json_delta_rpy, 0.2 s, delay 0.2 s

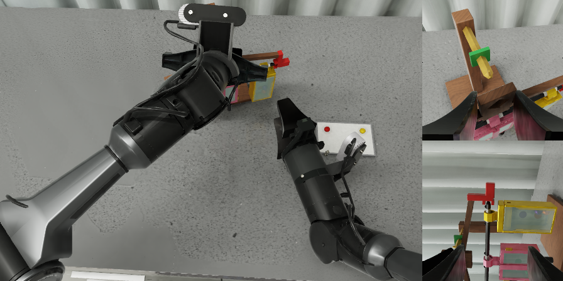R 349 -84 140, 94 34 0, 0 -1 -100, 50. L 415 26 212, 77 -8 -64, -12 -99 -1, 29. Camera -1 -5 715, 46 7 -88, 6 -100 -4

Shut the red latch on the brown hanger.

{"right": {"position": {"x": -0.3, "y": -0.3, "z": -0.3}}, "left": {"position": {"x": 0.4, "y": 1.1, "z": -0.6}, "grip": 0.00}}
